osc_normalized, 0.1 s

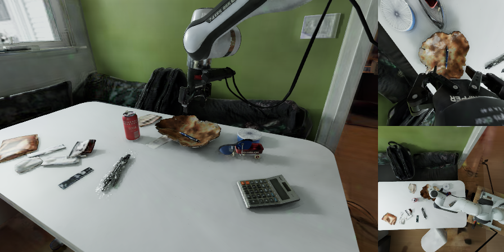R 785 92 155, 14 2 -99, -3 100 2, 88. Camera 244 567 427, 70 -57 -43, -65 -76 -3

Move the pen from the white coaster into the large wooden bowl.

[-0.002, 0.000, 0.000, 0.000, 0.000, 0.000, -1.00]
